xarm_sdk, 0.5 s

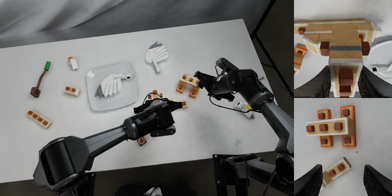R 292 -238 146, 34 19 -92, -56 -75 -36, 50. L 245 -42 155, 48 0 -88, 0 100 0, 31. Camera -20 -13 840, 40 1 -92, -11 -99 -6
right.set_servo_cartesian([292.0, -237.5, 145.8, -158.6, -8.6, -40.0])
right.set_gripper_position(429)
left.set_servo_cartesian([245.2, -41.8, 154.9, -179.8, 28.9, 180.0])
left.set_gripper_position(264)

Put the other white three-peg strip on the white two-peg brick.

right.set_servo_cartesian([292.8, -239.8, 145.1, -158.6, -9.2, -40.1])
right.set_gripper_position(437)
left.set_servo_cartesian([259.5, -42.5, 152.3, -179.8, 28.3, 181.7])
left.set_gripper_position(0)
